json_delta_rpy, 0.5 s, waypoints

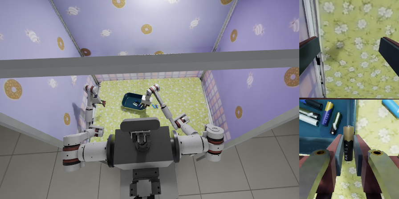R 458 -14 96, 15 13 -98, -27 -95 -17, 13. L 477 399 108, 2 -2 -100, -1 -100 2, 78. Camera -162 -27 1298, 50 -3 -87, -7 -100 -1

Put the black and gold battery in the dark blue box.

{"right": {"position": {"x": 78.1, "y": 115.7, "z": -31.4}, "rotation": {"roll": 8.4, "pitch": -8.9, "yaw": -0.5}, "grip": 0.08}, "left": {"position": {"x": -0.2, "y": -0.2, "z": 0.0}}}
